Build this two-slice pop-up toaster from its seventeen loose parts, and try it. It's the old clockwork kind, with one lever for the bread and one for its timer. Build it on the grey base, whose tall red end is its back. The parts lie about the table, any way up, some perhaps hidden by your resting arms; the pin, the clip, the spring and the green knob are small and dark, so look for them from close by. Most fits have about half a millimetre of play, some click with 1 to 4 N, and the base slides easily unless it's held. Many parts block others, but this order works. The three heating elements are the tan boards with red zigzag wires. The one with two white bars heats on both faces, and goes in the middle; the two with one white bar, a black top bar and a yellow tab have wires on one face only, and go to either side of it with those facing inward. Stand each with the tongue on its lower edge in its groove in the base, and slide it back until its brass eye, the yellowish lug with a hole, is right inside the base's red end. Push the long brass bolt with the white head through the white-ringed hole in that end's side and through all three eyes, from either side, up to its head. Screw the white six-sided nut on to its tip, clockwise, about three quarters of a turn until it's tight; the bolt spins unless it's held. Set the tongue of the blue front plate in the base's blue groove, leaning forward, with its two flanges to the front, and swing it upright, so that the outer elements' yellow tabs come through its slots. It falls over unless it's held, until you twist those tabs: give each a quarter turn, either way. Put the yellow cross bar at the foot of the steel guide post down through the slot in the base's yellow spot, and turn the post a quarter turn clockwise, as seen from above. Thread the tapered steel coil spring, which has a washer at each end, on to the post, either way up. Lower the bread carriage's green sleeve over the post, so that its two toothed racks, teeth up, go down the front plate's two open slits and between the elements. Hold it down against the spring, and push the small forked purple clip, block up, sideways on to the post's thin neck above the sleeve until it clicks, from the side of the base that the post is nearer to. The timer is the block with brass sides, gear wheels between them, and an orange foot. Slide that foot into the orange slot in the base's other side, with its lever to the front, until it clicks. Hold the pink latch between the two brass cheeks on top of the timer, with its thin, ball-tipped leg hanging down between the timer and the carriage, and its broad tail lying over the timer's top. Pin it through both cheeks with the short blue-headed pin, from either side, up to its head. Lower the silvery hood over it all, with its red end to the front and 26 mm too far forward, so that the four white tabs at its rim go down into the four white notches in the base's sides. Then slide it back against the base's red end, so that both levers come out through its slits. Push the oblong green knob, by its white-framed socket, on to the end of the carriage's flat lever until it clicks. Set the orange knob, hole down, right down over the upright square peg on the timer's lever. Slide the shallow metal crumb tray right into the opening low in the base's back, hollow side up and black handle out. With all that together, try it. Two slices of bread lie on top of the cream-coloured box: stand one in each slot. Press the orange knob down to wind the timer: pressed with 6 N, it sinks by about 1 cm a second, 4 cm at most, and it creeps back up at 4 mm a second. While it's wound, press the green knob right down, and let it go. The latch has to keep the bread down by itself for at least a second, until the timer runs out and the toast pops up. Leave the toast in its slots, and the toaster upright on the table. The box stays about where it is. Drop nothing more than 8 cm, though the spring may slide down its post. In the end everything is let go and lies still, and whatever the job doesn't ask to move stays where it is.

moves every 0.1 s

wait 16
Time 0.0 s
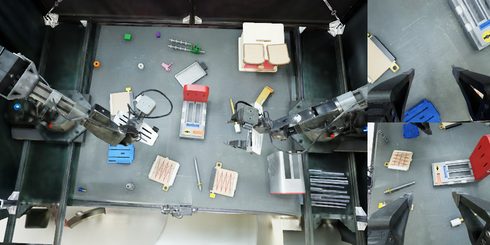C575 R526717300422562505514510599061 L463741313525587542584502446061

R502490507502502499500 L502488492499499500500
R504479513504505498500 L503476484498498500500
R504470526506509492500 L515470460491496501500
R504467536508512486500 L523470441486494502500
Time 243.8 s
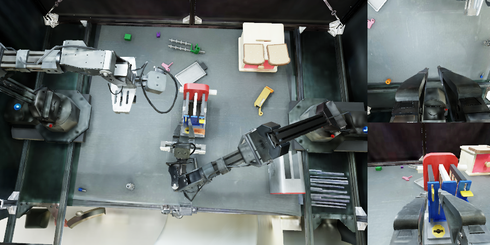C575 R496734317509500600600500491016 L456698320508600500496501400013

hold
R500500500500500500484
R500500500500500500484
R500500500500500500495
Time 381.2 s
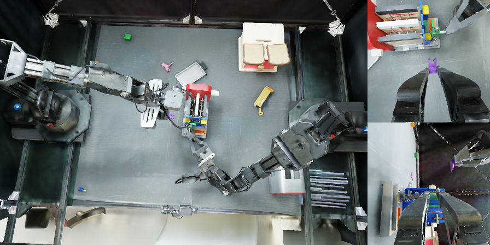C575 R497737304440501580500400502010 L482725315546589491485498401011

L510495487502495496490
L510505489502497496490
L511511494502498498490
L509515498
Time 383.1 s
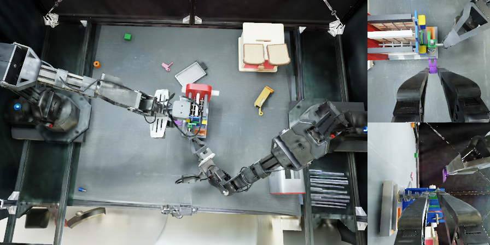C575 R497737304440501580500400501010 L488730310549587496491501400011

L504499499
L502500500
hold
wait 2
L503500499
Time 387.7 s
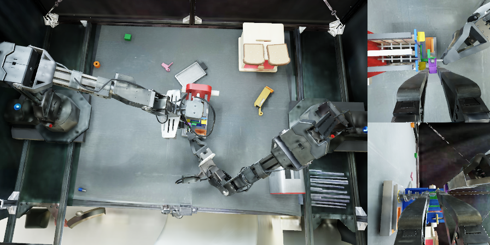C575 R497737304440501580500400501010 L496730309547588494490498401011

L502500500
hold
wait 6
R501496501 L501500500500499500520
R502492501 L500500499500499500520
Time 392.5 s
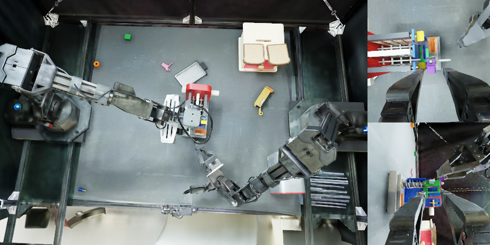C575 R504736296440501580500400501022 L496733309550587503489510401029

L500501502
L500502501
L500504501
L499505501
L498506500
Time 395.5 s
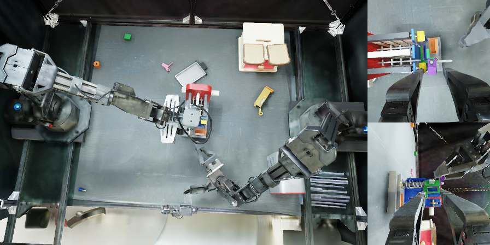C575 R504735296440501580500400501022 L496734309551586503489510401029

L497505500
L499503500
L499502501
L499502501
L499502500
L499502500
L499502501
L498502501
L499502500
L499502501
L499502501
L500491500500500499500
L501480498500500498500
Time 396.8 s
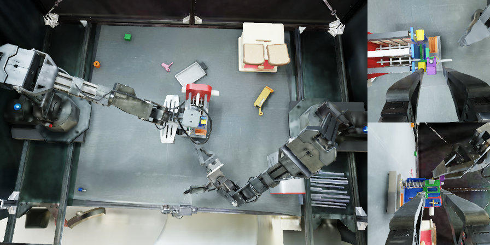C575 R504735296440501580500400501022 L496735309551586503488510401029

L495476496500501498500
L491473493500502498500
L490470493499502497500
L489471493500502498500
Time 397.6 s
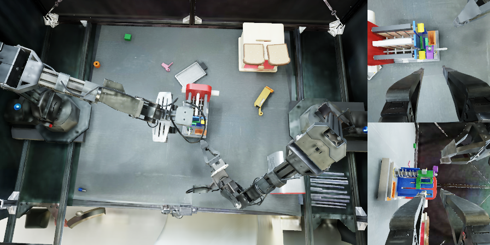C575 R510730297446506584489401500022 L490727309549587504489510401029

R543467545496518475500 L502490497500502497500
R545473557494519473500 L502491498
R550482561492519471525 L502490497
R553488560489518470525 L502490497
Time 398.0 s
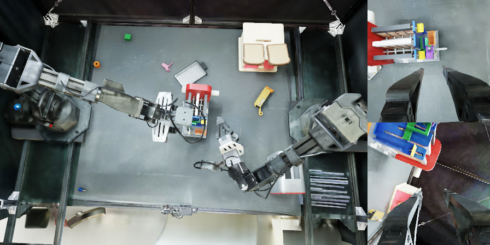C575 R526721315472526592458410512039 L490727309549587504488511401029

R557495555485515469514 L502490497
R560500552482513469500 L502490497
R563509546476511468500 L502490497
R564516541472509468500 L502493497
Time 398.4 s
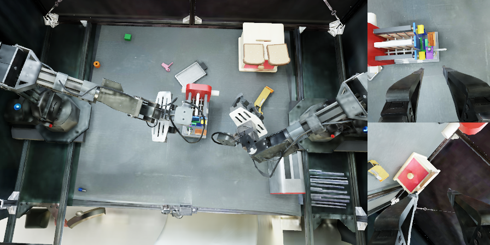C575 R545720330498549587434434536047 L490726309550586503488511401029

R561525533466505471500 L502495498
R557531526461503475500 L502497498
R543534518460500484500 L501498499
R532535513462499491500 L501498500
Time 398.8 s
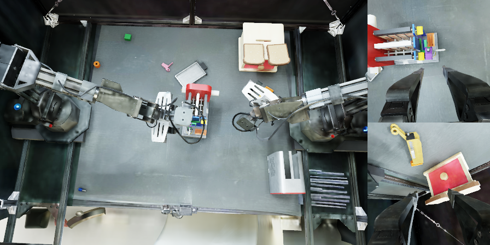C575 R566730341522582553421484559047 L491725308551586503487511401029

R519535510467497499500 L501498500
R512535510472496504500 L501498500
R507536510480497507500 L501498500
R506536510486499507500 L501498500
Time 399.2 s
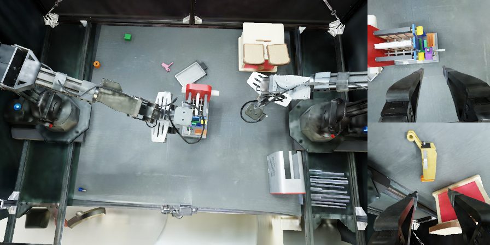C575 R570740344517594528419498558047 L491725308551586503487511401029

R504531506492499504500
R504526503496499501500
R503517500
R503510500
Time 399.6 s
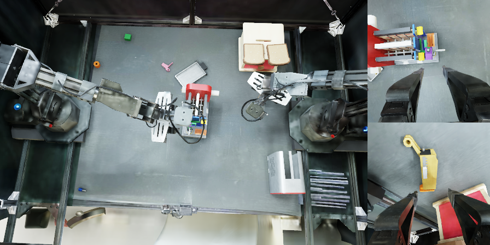C575 R571748346512597522418497558047 L491725308551586503487511401029

R503506500
R504506500
R504506500
R503505499
R503505499
R503505499
R503505500
R503505499
R503505499
R502505499
R503505499
R503505499
R503505499
R503507499
R504509499
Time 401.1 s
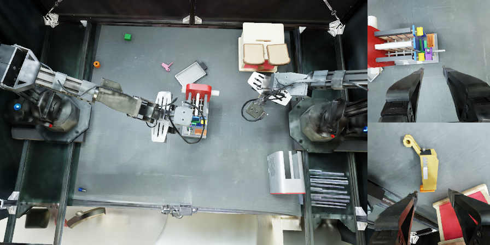C575 R571748346512597522418497558047 L491725308551586503487511401029

R504511500
R504512501
R504511501
R503511501
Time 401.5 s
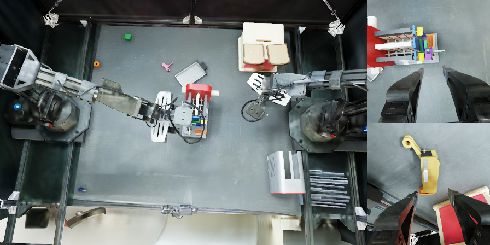C575 R571750346512597522418497557047 L491725308551586503487511401029

R504512501
R504511500
R504508500
R504506499
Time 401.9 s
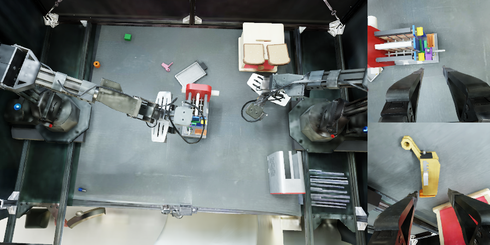C575 R571752347512597522418497557047 L491725308551586503487511401029

R504506499
R504506499
R503505499
R503505499
R503505499
R503505499
R503505499
R503505499
R503504500
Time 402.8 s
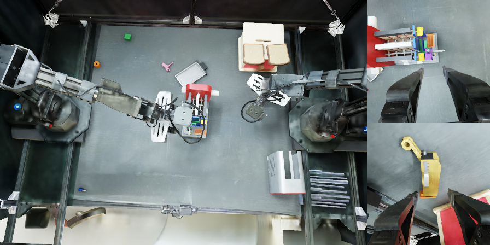C575 R572753347513597522418498557047 L491725308551586503487511401029

R503503499
R503503499
R503503499
R503503499
R503503499
R502502500
R501502500
hold
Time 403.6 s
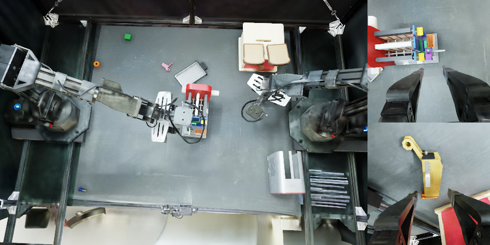C575 R572753347514597521418499558047 L491724308551586503487511401029

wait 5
R501502500
R501504501
R501506502
R501507502
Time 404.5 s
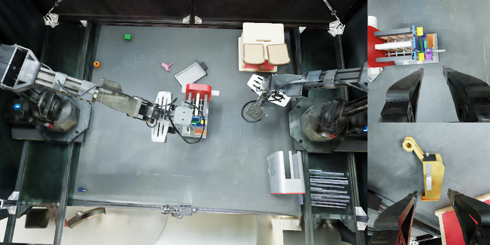C575 R573755347514597521418499557047 L491724308551586503487511401029

R501507502
R501507502
R501507502
R502508502
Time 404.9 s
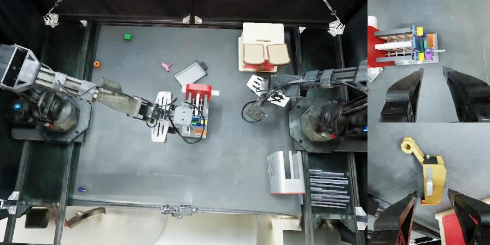C575 R573758347514597521418499557047 L491724308551586503487511401029

R501507502
R500505502
R500502501
hold
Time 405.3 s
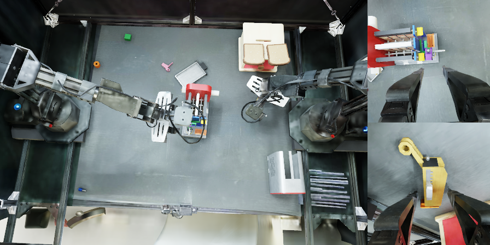C575 R573759348513597521418499557047 L491724308551586503487511401029

hold
hold
hold
R501500500500501500460
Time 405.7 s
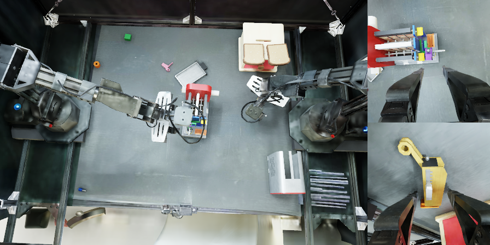C575 R573759348513597521418499557040 L491724308551586503487511401029

R500500500500501500460
R500500500500500500468
R500500500500500500474
R500500500500500500474
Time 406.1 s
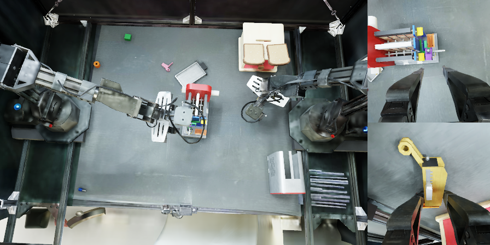C575 R573759348514597521418499557027 L491724308551586503487511401029

R500500500500500500474
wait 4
R499486500500502500490 L494488502500499502500
R498472500501504500490 L488476506500498504500
R496455494506515500490 L473463513499496509500
R494445487509524500490 L461457520499494514500
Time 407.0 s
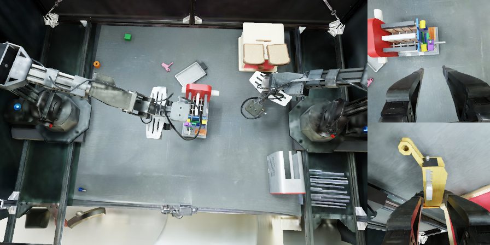C575 R575750347519596522427498569027 L484716310544590504489510401029

R492451481513529500490 L450459524497492519500
R492461480516531501490 L445463522496493521500
R491470481519531503490 L447468517496495519500
R490475483521529504490 L451472512495497518500
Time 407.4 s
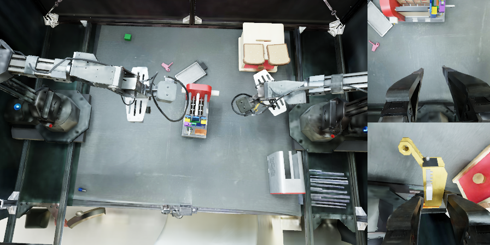C575 R574738340530590532462481590027 L466704318522598503494505400029

R487479484523528506490 L460477507495498515500
R485480485525527508490 L467482506496499512500
R481481485526526512490 L481490503498500507500
R478482485528525514490 L492495501499500503500
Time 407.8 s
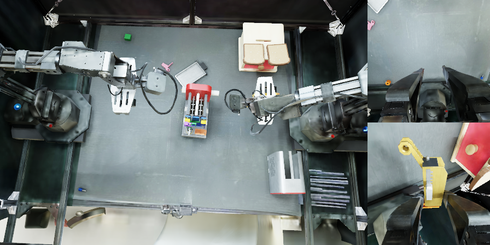C575 R570732335537580546500450587027 L456698320510600500495501400029

R473484484529524517490 L498499500
R470485483530523520490
R465488481530521524490
R463489480530520526490
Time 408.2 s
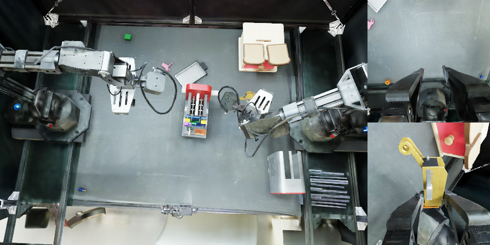C575 R561729330536568564539427556027 L456698320509600500495501400029

R460493477530518530490
R458495474530517532490
R456500470529515536490
R455502469528513538490
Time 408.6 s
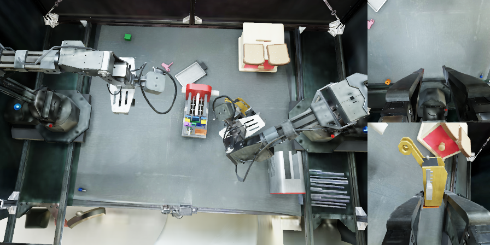C575 R549730323531555577571433520027 L456698320509600500495500400029

R456507468526510540490
R457510467525508540490
R462515469522505537490
R466518472519503534490
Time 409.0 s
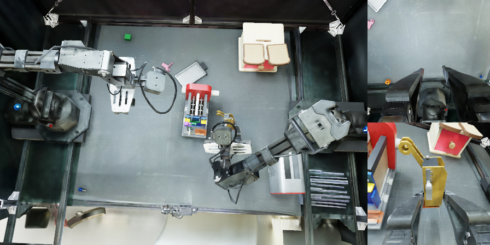C575 R535736313520539590595471492027 L456698320509600500495500400029

R470520480514501528490
R473521486511500523490
R479516494507499514490
R484512498504498508490
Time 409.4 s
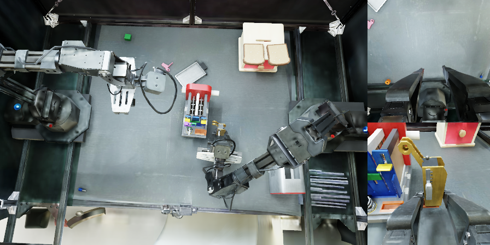C575 R527746310513529595599498488027 L456698320509600500495500400029

R489504498502498505490
R492497498501499504490
R493493497500499503490
R494491497500500503490
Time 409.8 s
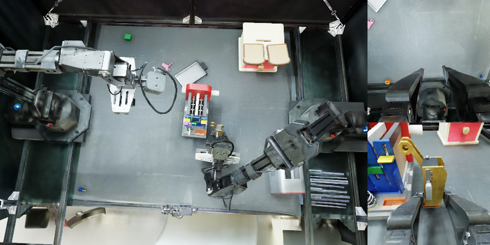C575 R526749310511527596599499489027 L456698320509600500495500400029

R495492498
R496492498
R496491498
R496491498
R496491498
R496491498
R496491498
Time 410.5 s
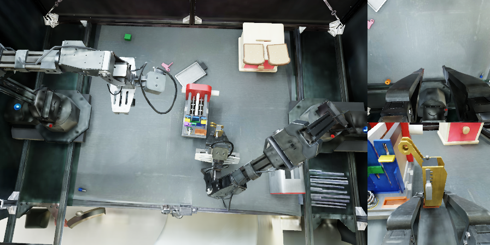C575 R526749309511527596599500489027 L456698320509600500495500400029

R496491498
R496492499
R497493499
R498495499
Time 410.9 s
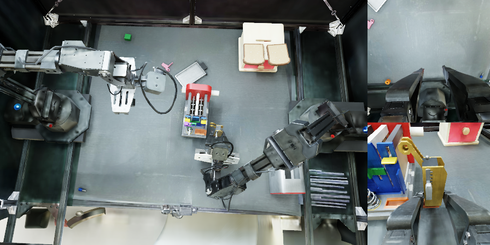C575 R525748309511527596599500489027 L456698320509600500495500400029

R498495499
R498495499
R498495499
R498495499
R498495499
R498495499
R498495499
R499495500
R499497500
hold
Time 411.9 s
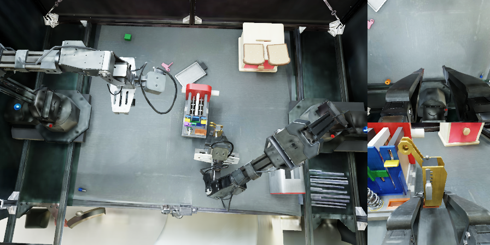C575 R525747309510527596599502489027 L456698320509600500495500400029

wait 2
R497500500501499500490
R495501500502498499490
R495501499
R496503500
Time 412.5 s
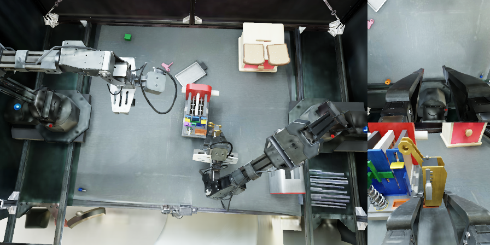C575 R523746309509527596599503490027 L456698320509600500495500400029

R499504501
R500505501
R501506501
R501506501
R501506502
R501506501
